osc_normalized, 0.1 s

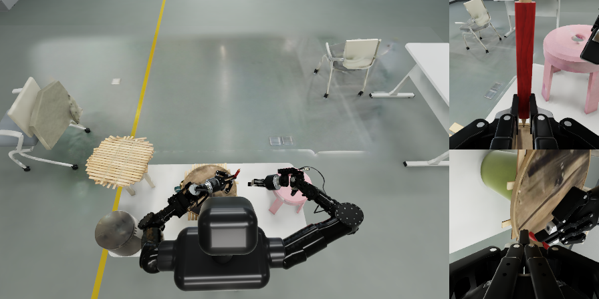R 349 -154 361, 23 71 -67, -13 70 70, 0. L 399 -71 337, 47 -81 -35, -88 -46 -13, 13. Camera -95 5 1431, 52 -3 -85, -2 -100 2

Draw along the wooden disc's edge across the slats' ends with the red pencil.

[0.000, 0.000, 0.000, 0.000, 0.000, 0.000, 1.00, 0.052, 0.003, 0.000, 0.004, 0.016, 0.037, 1.00]
